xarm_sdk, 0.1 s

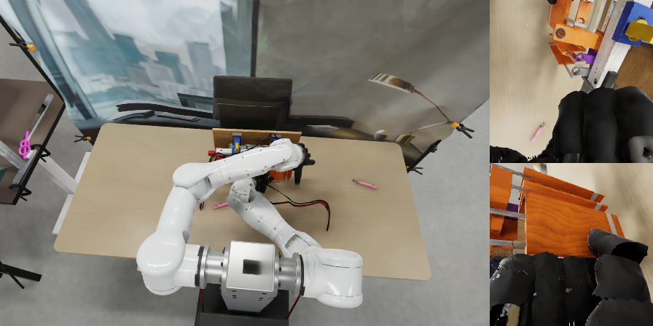R 476 -81 97, 4 -78 -63, -100 -2 -4, 2, tips -10 -147 196, -10 -151 189, -21 -125 110, -6 -125 109, 8 -117 98. L 454 -164 237, -17 9 -98, 83 -53 -19, 93, tips -69 79 201, -51 214 202, -19 123 108, -9 124 94, 8 116 92. Camera -135 20 1262, 50 2 -86, 7 -100 2
right.set_servo_cartesian([475.8, -81.3, 97.1, -176.4, -51.1, -91.7])
right.set_gripper_position(17)
right.move_thumb(-10.4, -147.3, 195.8)
right.move_index(-10.2, -150.6, 189.1)
right.move_middle(-20.9, -124.8, 110.4)
right.move_ring(-5.8, -125.0, 109.4)
right.move_little(8.2, -117.3, 98.3)
left.set_servo_cartesian([454.2, -163.8, 237.5, -168.9, 0.7, 57.7])
left.set_gripper_position(837)
left.move_thumb(-69.0, 79.3, 200.9)
left.move_index(-50.8, 214.3, 201.8)
left.move_middle(-19.2, 123.0, 108.1)
left.move_ring(-9.0, 124.0, 93.5)
left.move_little(7.6, 115.6, 92.4)

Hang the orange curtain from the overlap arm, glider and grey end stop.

right.set_servo_cartesian([475.9, -81.4, 91.1, -176.4, -51.1, -91.7])
right.set_gripper_position(0)
right.move_thumb(-10.6, -147.3, 195.9)
right.move_index(-10.2, -150.7, 189.2)
right.move_ring(-5.8, -125.0, 109.3)
right.move_little(8.1, -117.4, 98.1)
left.set_servo_cartesian([454.1, -163.8, 237.4, -169.0, 0.8, 57.6])
left.set_gripper_position(847)
left.move_thumb(-68.9, 79.4, 200.9)
left.move_little(7.5, 115.7, 92.4)
